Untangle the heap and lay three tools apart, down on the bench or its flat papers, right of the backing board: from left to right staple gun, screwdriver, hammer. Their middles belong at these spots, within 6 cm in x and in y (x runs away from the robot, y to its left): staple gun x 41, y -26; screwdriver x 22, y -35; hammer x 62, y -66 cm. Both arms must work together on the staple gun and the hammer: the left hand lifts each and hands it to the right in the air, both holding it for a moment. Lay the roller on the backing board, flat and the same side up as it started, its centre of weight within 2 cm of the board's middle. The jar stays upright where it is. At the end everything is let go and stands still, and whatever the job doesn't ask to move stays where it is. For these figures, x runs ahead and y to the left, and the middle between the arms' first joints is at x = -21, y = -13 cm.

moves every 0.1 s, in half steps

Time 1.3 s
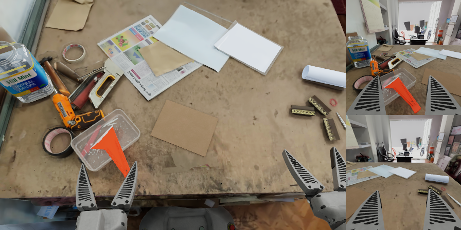C566 R598646290494535594600499507119e590598127 L468648278493536593600501507119e479594115

L492508523495502508495
L484516547493504515495
L471520584488508525484
L463526609485510533488
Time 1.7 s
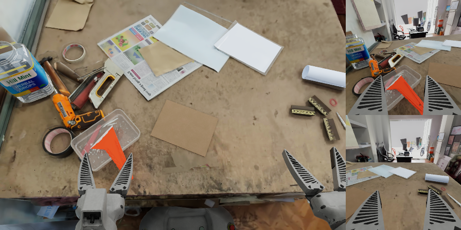C566 R598646290494535594600499507119e590598127 L464654288491544589599514503103e470611128

L459520629485510539482
L459524633485512539488
L452520634484512541482
L452522634482512541488
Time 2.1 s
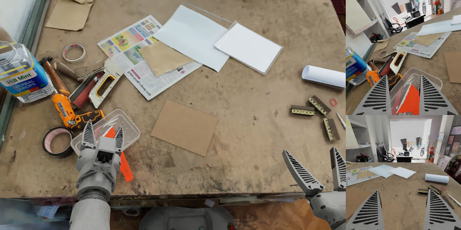C566 R598646290494535594600499507119e590598127 L457663313486553583591539491077e448631165

L448522634482510541481
L444520634482510541487
L443516628485510539483
L439510623487508539489
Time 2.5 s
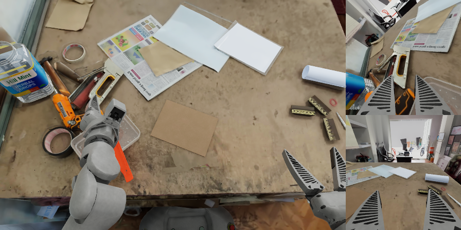C566 R598646290494535594600499507119e590598127 L450672337478560577577560476051e434627200

L450504594489504529490
L458492569494502520500
L477490536497500510500
L489490515
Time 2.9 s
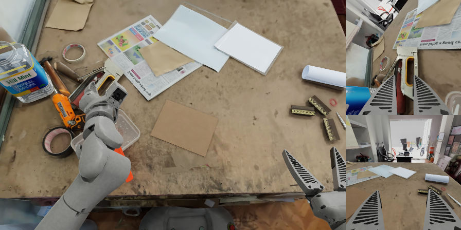C566 R598646290494535594600499507119e590598127 L444672348472560575569567472044e432620215

L494496503
hold
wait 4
L492516519
L487530539
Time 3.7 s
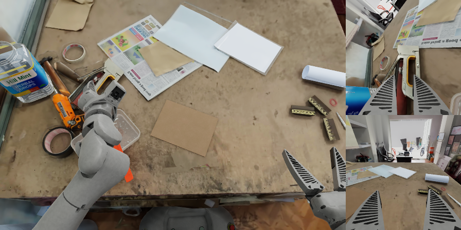C566 R598646290494535594600499507119e590598127 L442674349471561574568567471044e432620216

L488528545
L488522543
L491518533
L496512524
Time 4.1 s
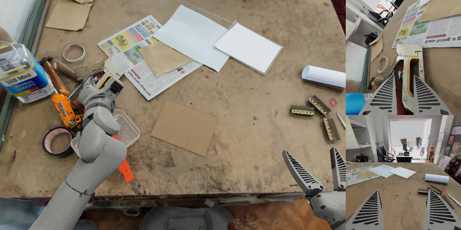C566 R598646290494535594600499507119e590598127 L439680357471561574568567472044e434620220

L501504514502502500460
L503500506502502500460
L504500502502500500474
L504500502500500500473
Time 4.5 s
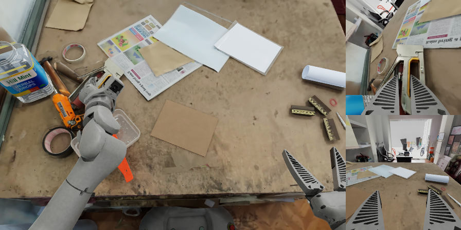C566 R598646290494535594600499507119e590598127 L439680358471560575568568472028e434620221

L502500500500500500473
L504484500
L504468500
L514440505
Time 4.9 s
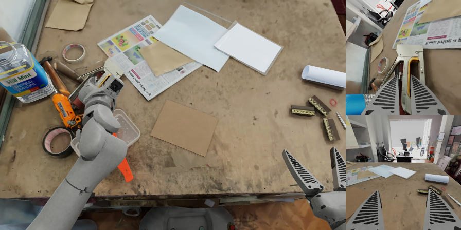C566 R598646290494535594600499507119e590598127 L440678357471561574568567471028e434619222

L523418508
L523422510
L513432509e509500515
L505458506e510508505
